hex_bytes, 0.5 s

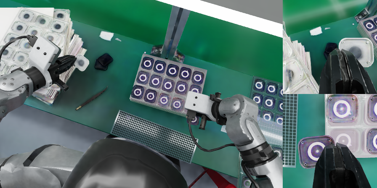R 161 650 91, -39 92 10, 28 2 96, 1. L -178 522 209, 52 58 63, 78 -1 -62, 1. Camera 720, 0 98 22, 100 0 0

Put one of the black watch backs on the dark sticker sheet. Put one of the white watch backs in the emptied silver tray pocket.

7E97A9800800800800FFF8288F891473B884886FFF
